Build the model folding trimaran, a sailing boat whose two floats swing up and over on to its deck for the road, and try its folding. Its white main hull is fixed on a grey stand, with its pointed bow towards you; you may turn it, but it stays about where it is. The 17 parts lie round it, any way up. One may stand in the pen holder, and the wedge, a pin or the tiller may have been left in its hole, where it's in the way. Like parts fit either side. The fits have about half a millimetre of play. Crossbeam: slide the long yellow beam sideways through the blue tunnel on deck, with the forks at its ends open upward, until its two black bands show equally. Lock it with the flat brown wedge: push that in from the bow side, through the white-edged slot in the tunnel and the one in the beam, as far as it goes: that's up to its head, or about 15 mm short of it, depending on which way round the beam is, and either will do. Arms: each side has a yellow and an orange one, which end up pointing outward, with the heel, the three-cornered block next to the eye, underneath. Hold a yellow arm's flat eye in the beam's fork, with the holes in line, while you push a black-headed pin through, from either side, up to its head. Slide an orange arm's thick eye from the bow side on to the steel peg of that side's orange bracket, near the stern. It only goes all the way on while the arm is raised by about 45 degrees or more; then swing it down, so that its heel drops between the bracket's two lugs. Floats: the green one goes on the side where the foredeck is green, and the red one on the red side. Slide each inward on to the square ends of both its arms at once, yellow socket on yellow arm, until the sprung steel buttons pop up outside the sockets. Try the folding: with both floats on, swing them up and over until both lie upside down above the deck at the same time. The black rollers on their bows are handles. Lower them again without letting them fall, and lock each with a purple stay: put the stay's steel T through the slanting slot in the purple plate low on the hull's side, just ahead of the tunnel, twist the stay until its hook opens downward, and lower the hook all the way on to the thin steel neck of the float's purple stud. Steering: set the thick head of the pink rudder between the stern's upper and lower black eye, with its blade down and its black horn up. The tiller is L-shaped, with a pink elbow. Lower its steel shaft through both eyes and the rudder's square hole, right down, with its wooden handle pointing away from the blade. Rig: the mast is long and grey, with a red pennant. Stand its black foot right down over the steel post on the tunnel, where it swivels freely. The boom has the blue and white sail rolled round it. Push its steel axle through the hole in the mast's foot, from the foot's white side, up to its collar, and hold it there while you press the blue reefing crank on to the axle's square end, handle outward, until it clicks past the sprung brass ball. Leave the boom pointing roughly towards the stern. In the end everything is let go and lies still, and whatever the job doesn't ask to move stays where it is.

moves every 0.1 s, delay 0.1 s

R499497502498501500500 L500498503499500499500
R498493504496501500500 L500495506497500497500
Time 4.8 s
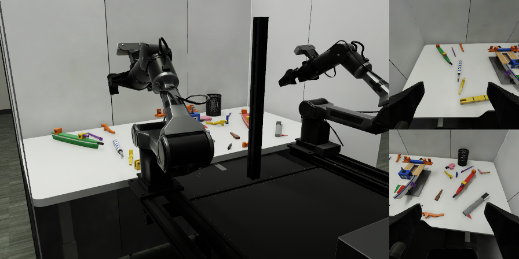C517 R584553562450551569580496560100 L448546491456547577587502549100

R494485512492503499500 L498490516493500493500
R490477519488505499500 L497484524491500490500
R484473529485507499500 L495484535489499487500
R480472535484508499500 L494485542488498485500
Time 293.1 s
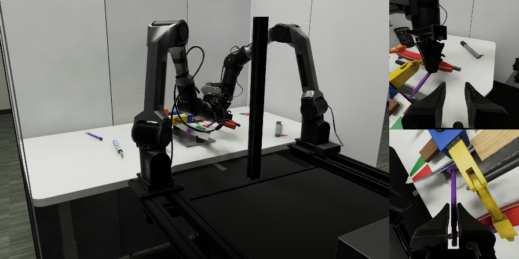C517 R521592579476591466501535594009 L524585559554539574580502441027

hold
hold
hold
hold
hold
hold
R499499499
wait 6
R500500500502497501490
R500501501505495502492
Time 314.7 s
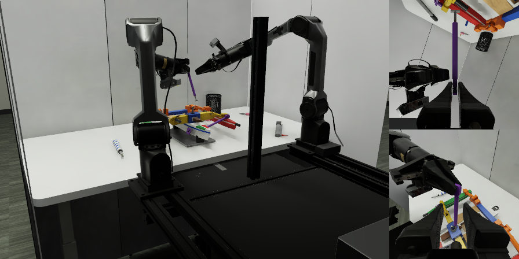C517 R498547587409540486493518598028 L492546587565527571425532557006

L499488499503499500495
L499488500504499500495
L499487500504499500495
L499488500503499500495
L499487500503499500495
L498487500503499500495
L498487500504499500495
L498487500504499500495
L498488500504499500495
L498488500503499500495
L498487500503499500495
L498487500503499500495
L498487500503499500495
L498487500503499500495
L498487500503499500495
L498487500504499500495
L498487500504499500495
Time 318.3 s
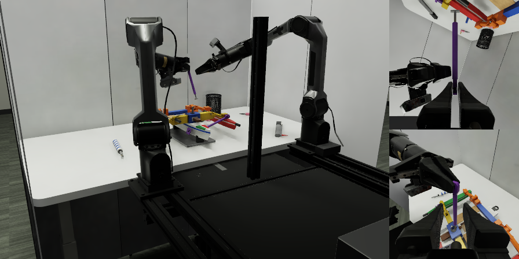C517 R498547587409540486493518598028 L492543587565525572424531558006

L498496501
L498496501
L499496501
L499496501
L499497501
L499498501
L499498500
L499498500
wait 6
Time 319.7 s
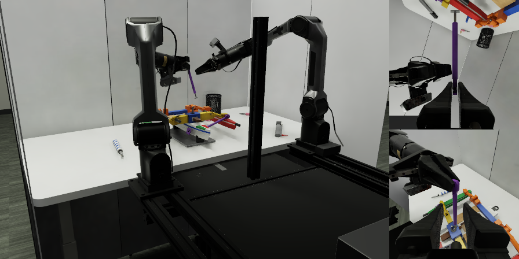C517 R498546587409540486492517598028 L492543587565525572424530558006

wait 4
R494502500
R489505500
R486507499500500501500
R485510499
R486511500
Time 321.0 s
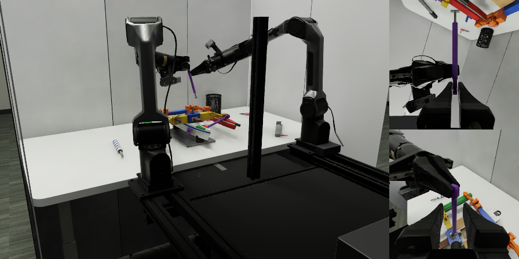C517 R493548587409538486492517598028 L492543587565525572424530558006

R489509499
R491508500
R494507501
R496506501
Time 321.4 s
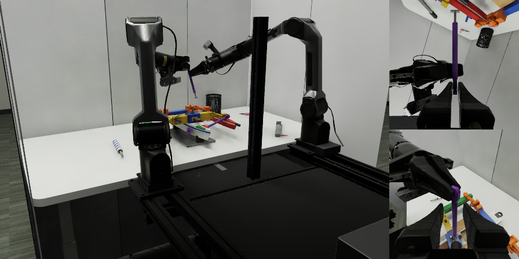C517 R491548586409538486492517598028 L492543587565525572424530558006

R497506500
R497506500
R497506500
R497506500
R497506500
R497506500
R498506500
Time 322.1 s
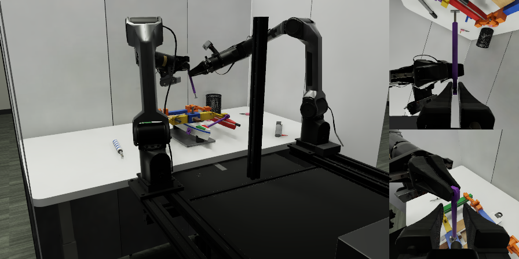C517 R490549586409539486492517598028 L492543587565525572424530558006

R498504500
R499502500
hold
R500501500499500500472
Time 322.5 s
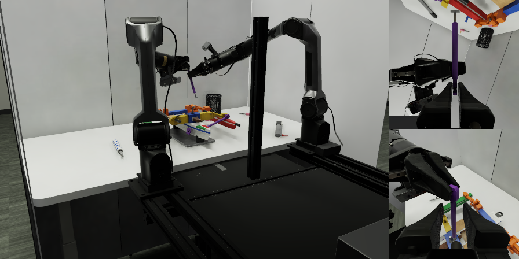C517 R490550587409539486493517598028 L492543587565525572424530558006

R500501500499500500472
R500501500499500500485
R500501500500500500492
R500501500500500500492
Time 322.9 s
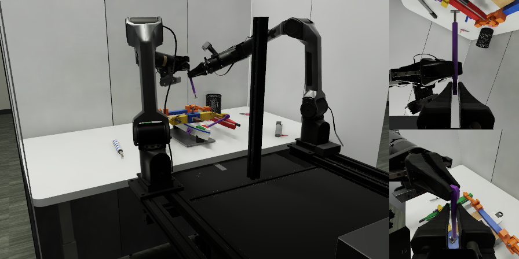C517 R490550586409539486492517598008 L492543587565525572424530558007

R500501500499500500492
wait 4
L500500500500500500514
L500500500500500500514
L500500500500500500511
hold
hold
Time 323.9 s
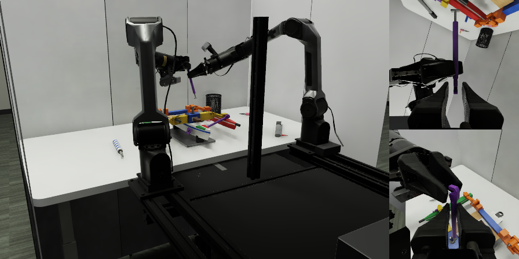C517 R490550587409539486493518598008 L492543587565525572424530558019

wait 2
L497499497
L494498493
L490490486
L488483479
L474473486500492494500
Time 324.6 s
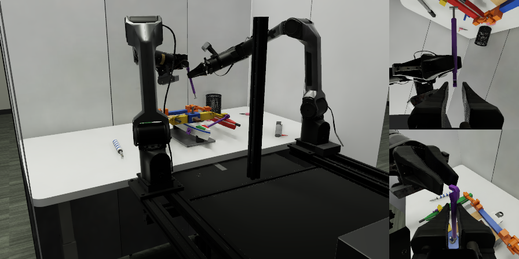C517 R490550586409539486492518598008 L488539585564524573423528557019

L460467496500482489500
L441476509499471484500
L426486518499463480500
L417500517497460479500
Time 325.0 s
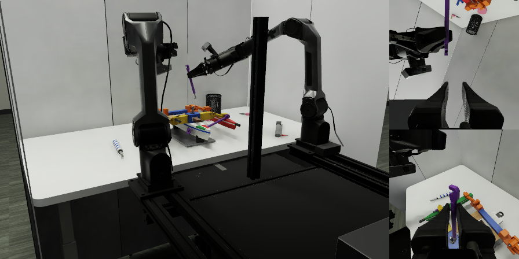C517 R490550586409539486492518598008 L472528586546516587416538537019

L413508511496459478500
R497503493501497498492 L414515500494460479500
R493505487501494496492 L416520492493461479500
R488510473501489492492 L420528483492462478500
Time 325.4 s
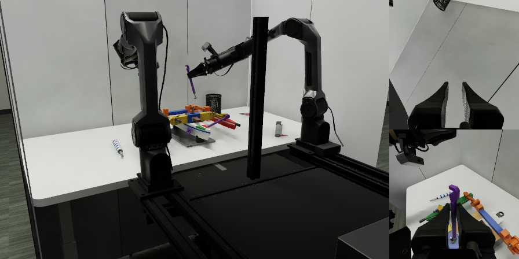C517 R489550585410540484491518598008 L444531588505515599419559495019

R484515462501484489492 L423534476491463477500
R482523450503480484492 L430542467489464476500
R482529443505478480492 L435546461488465475500
R484538439510477474492 L445553454487466473500
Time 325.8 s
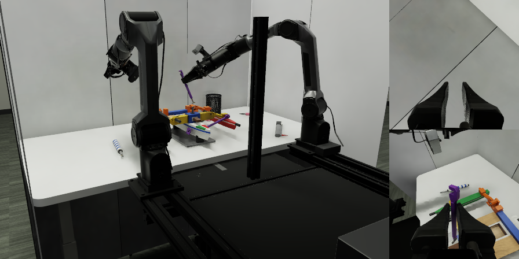C517 R483556570421552467473519595008 L419542579470529591446574459019

R487543438515477470492 L453557450486467472500
R489545446522482468492 L466562446486468470500
R490544454528487469492 L475565444486469468500
R487535467533495475492 L488567442486470466500
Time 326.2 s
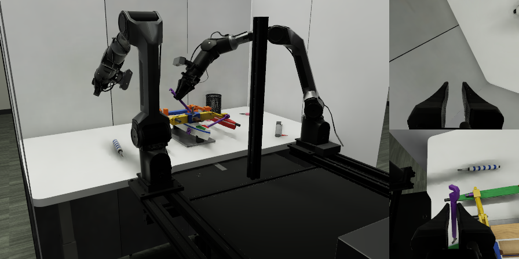C517 R479569549454581465456513589008 L405560563453553570489575435019

R483527477537500480492 L497569441486471465500
R482524491530503489492 L510569441485474463500
R482525502523504496492 L519569442486475461500
R485527512513503499492 L531566446486476459500
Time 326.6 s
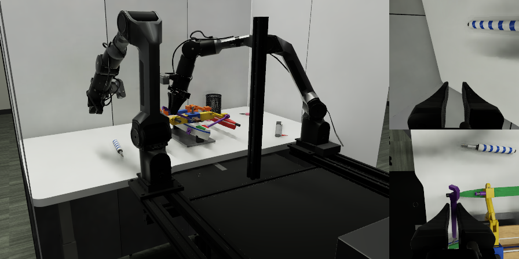C517 R476579541472596494454493589008 L405579544460579546538561430019

R486527517507502501492 L540563450487477458500
R486521519504501503492 L548556455488478458500
R486517521502500504492 L554550459489478457500
R488514524502500504492 L558541466491479456500
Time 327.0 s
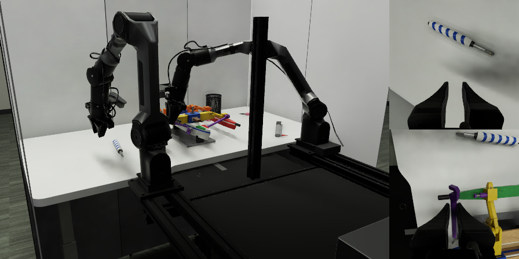C517 R473588545473596498456489589008 L417596529489595529575527440019

R489512524502499503492 L560535471493479456500
R490510522502499503492 L561525479495479455500
R490507520502499503492 L561517485497479455500
R490503517501500504492 L558506494500478455500
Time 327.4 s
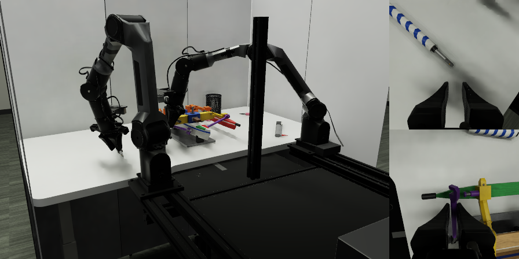C517 R472592552474597499455489589008 L434604522526593526591485462019

R490501516501500504492 L554498500502477456500
R490500513501500504492 L546490508505477458500
R491499512501499504492 L539484513507477459500
R492498509501499504492 L528485515508479465500
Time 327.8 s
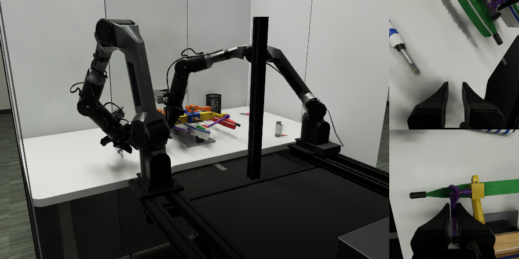C517 R472594555474597500456488589008 L447603523555573541583447484019

R492497506501499504492 L521489515508482470500
R492497505501500504492 L514499509506489481500
R492497504501500504492 L511507504503494489500
R492497504501500504492 L508507501502498494500
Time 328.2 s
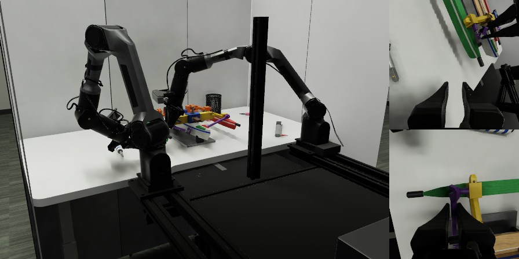C517 R471593556474596499455488589008 L451602527562557554571430493019

R493498504501500503492 L507505500501500496500
R493498504501500503492 L506503499500500497500
R493498504501500503492 L506502498
R494497504501500503492 L506502498
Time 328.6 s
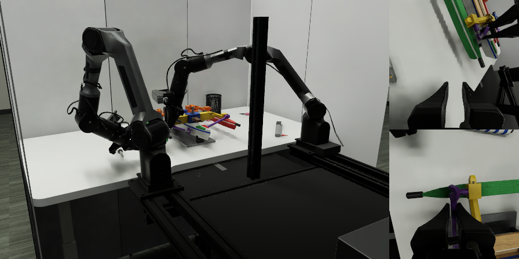C517 R471594556473596499455488589008 L451602527562556555570429493019

R494497504501500503492 L506502499
R494497504501500503492 L506501499
R494498504501500503492 L506502498
R494498504501500503492 L506502498
R494497504501500503492 L506502498
R494497504501500503492 L506502498
R494497504501500503492 L506502498
R494497504501500503492 L504501499
R494498504501500503492 L503500499
R495498503501500503492
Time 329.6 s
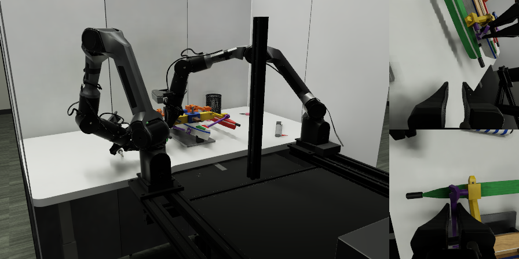C517 R471593556473596500455488589008 L452603527563555555569428493019

R496499503
R497499503
R498499502
R498500502
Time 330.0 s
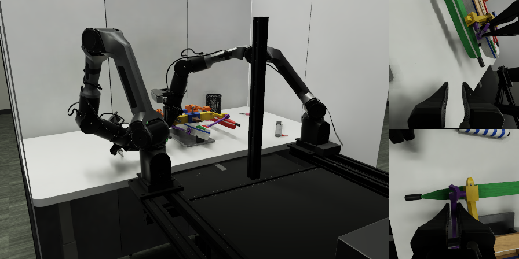C517 R470593556471596500456487589008 L452603527563555555569428493019

R498500502
R498500502
R498500502
R498499502
R499500502
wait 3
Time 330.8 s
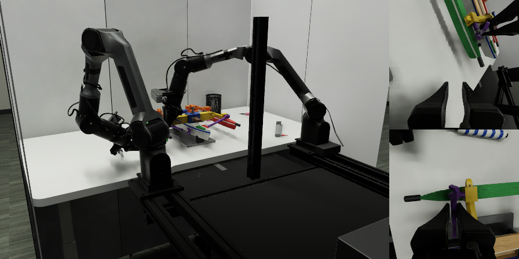C517 R469593556470595500456486589008 L452602527563555555569428493019

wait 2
R501501501500498499492
R502501501
R503502502
R504502502
R504502501
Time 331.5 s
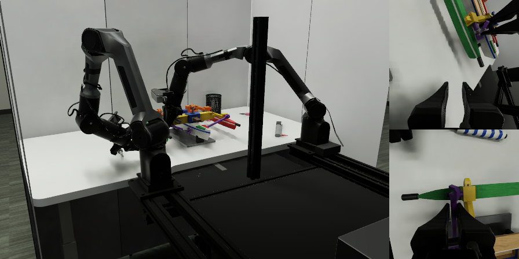C517 R470593558471596500454486588008 L453602527563555555569428493019

R503501500
R501499499
R501498498
R501498499
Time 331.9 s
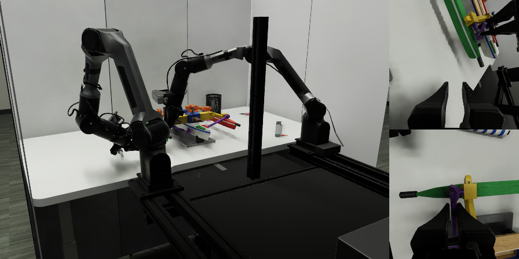C517 R470594558471596500454486588008 L453602527563555555569428493019

R501498499
R501498498
R501498498
R501498498
R501498498
R501498499
R501498499
R501498499
R501498499
R500498499
R500498499
R500498499
R501498499
R500498499
R500498499
R500498500
hold
R500498499
R500498499
R500498499
hold
R500498499
hold
hold
hold
R500498499
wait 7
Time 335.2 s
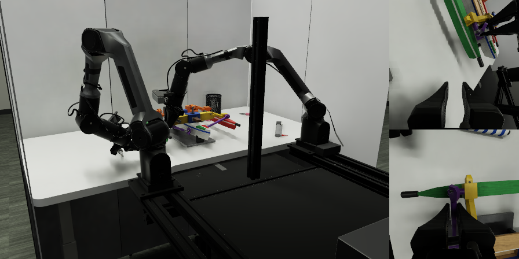C517 R470594558471596500454487588008 L453602527563555555569428493019

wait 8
R500500500500500500507
hold
R501501500
R502501501
R503502502
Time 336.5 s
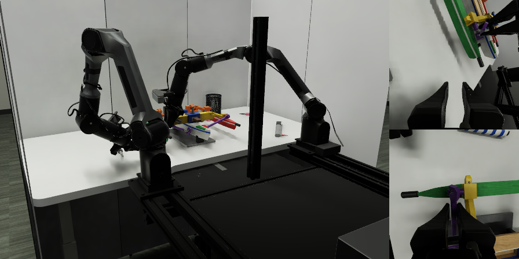C517 R470593558471596500454486588009 L453602527563555555569428493019

R505504502
R506506503
R506507504
R506507504
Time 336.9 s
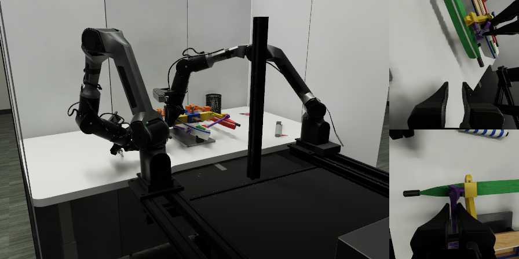C517 R471592557470595500454486588009 L453602527563555555569428493019

R505507504
R505508504
R505508504
R505508504
R505508504
R505508504
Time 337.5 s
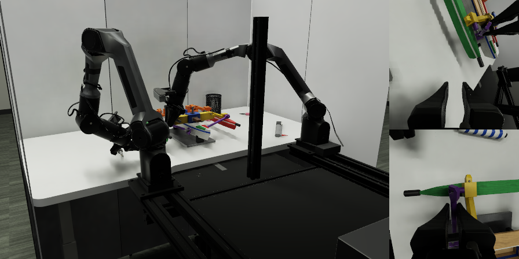C517 R471593557469595499454486588009 L453602527563555555569428493019

R505507504
R504506504
R502503502
hold
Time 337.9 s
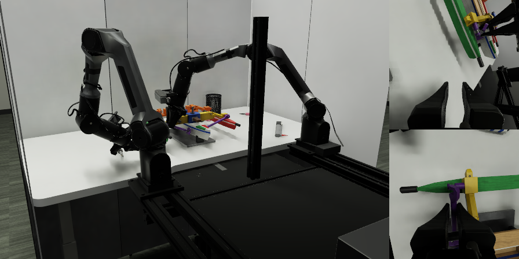C517 R473594559471596499455487588009 L453602527563555555569428493019

hold
hold
hold
R499500499503501501490
R498500499506502503492
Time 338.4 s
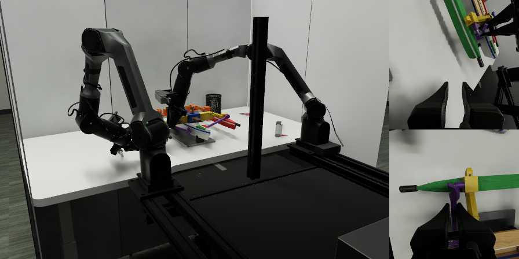C517 R473595559471596500455487588008 L453602527563555555569428493019

R497499500509505505492
R496497499512506508492
R496496499513507509492
R496496499514507509492
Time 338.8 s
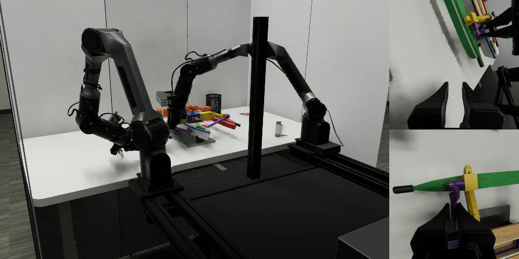C517 R473595559466593515461472588008 L453602527563555555569428493019

R496496499514507509492
R497496499514507510492
R497496499513507510492
R497496499513507509492
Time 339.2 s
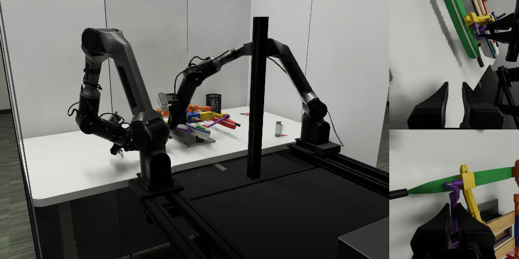C517 R473595560461587530470457585008 L453602527563555555569428493019

R497496499514507509492
R497496499514507509492
R497497500515507509492
R497497500515507508492
